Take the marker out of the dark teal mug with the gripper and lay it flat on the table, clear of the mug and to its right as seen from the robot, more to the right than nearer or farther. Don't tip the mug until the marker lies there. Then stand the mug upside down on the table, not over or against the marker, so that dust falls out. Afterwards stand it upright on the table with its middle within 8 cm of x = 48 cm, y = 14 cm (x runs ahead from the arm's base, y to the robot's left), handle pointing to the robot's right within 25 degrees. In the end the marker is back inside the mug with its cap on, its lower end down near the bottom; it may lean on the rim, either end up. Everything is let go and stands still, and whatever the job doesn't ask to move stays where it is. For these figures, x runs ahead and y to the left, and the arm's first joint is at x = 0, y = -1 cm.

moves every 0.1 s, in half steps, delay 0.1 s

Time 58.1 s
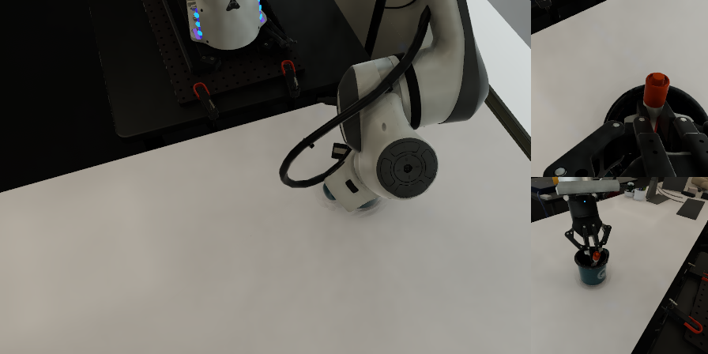C560 R547688368507581558599502485017e508555413

R507514488497498495490
R506508491497498495490
R507504493
R506504494
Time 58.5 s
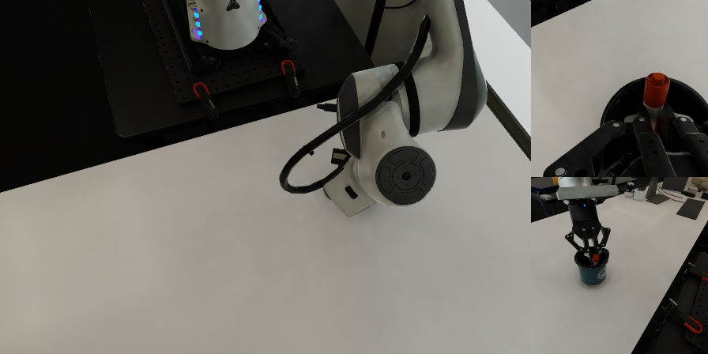C560 R548690367507581558599502485017e508556411

R504504495
R502504496
R501504497
hold
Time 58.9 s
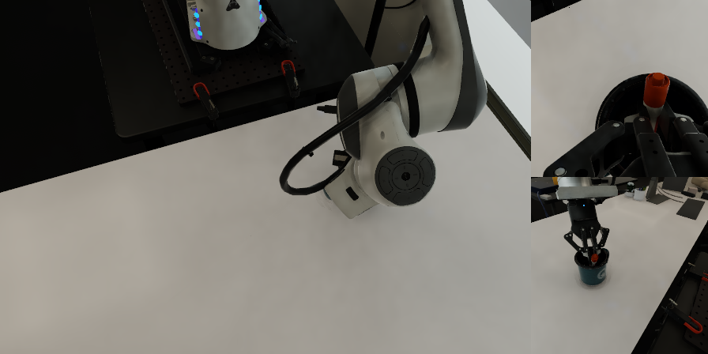C560 R548691367508582557599500485017e508557411

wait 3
R497500502
R497500502
R497500502
R497500502
R497500502500500500516
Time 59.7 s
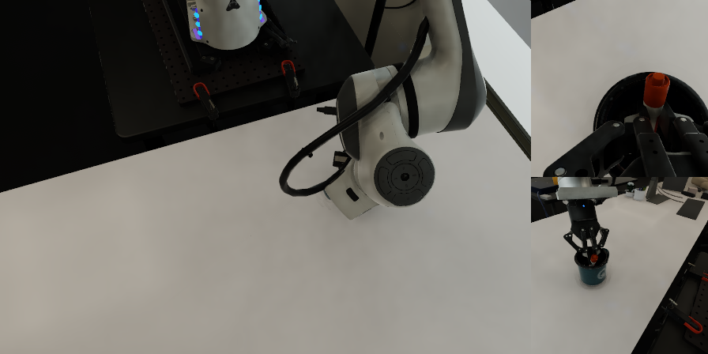C560 R549691367509582557599500485017e508557411

R497500502500500500516
R497498502500500500516
R498498501500500500508
R498492497
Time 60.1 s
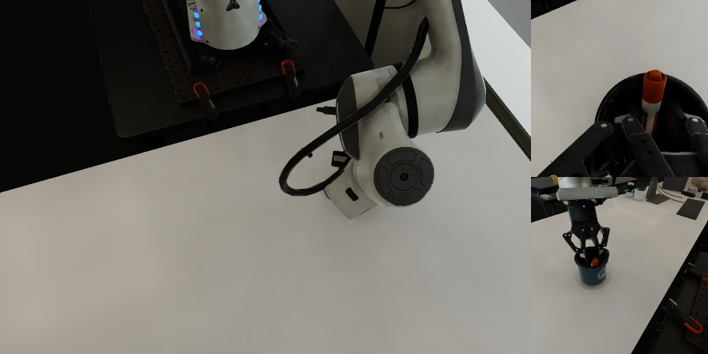C560 R549691367509582557599500485033e507557411

R497486492
R495472482
R494456473
R491434458
R490416449
R489404443
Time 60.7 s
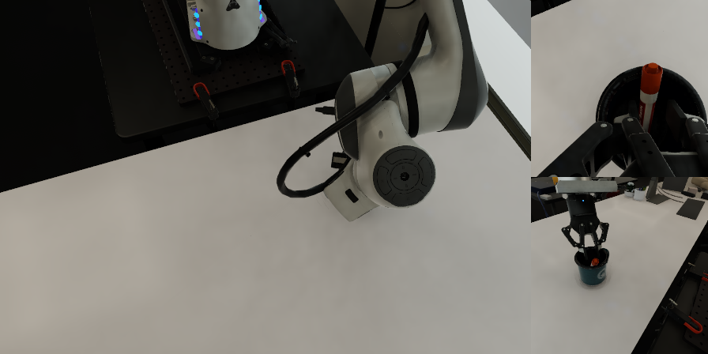C560 R548687363509582556599499485033e506556411

R488402441
R490412449
R492424455503502505500
R495444467504502507500
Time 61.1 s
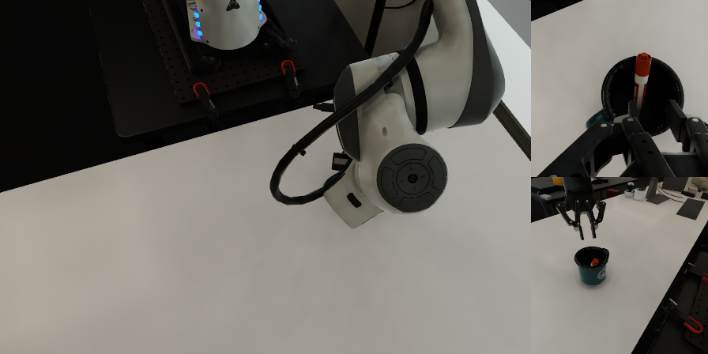C560 R547675355510583555599497486033e504554411

R497458478504502507500
R497472488504500507500
R498482494504500507500
R498488497504502507500
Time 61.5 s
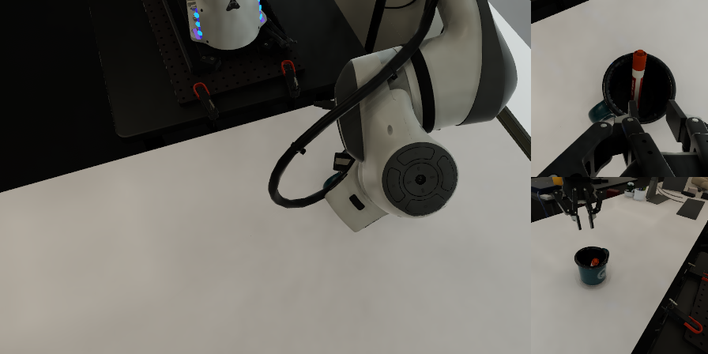C560 R546670352510583555599497486033e503554411

R498490497504502507500
R498490497504502507500
R498490497503502505500
R499492496
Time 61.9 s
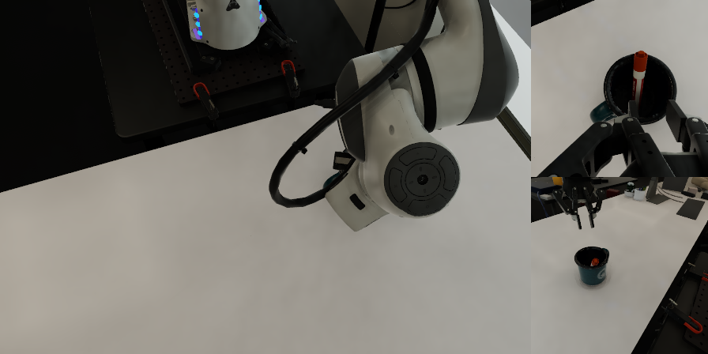C560 R546669352510582556599498485033e503554411

R501496494
hold
hold
hold
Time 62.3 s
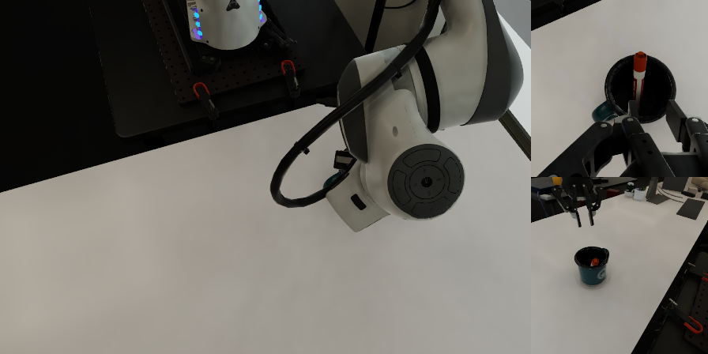C560 R546668351509582557599500485033e503554411

hold
hold
hold
hold
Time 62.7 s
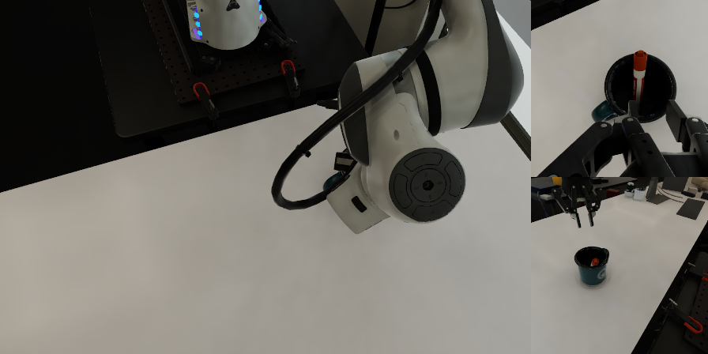C560 R546669351509582557599500485033e504555410

hold
hold
hold
hold
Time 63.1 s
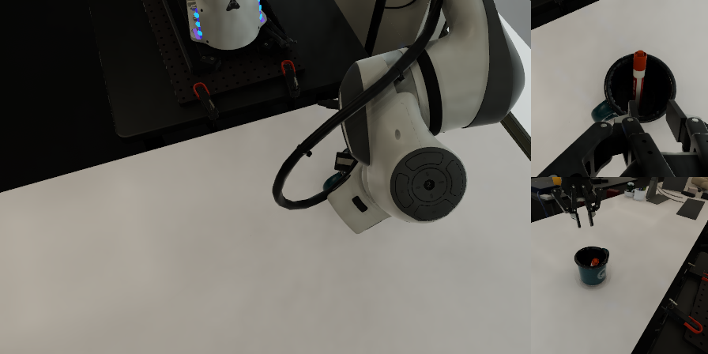C560 R546669351509582557599500485033e504555410

hold
hold
hold
hold
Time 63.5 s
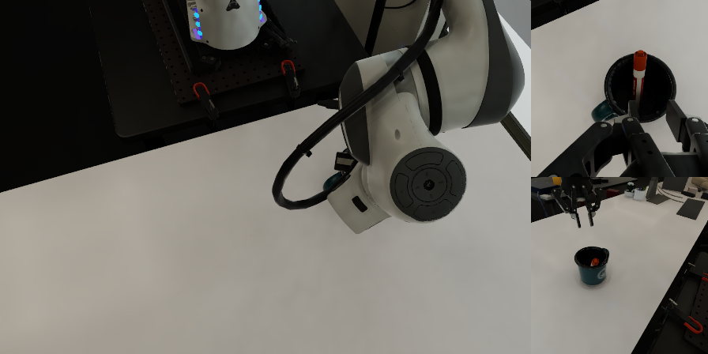C560 R546669351509582557599500485033e504555410

hold
hold
hold
hold
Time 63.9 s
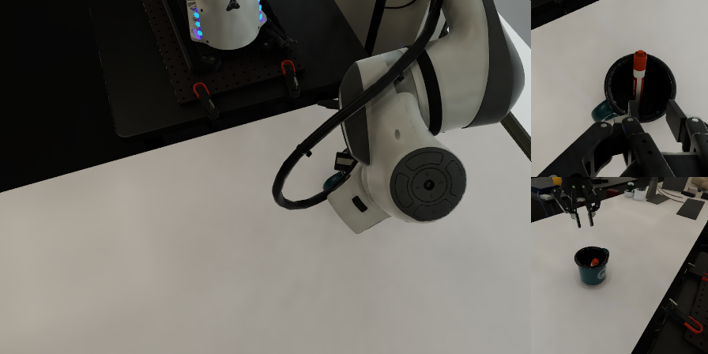C560 R546669351509582557599500485033e504555410

done
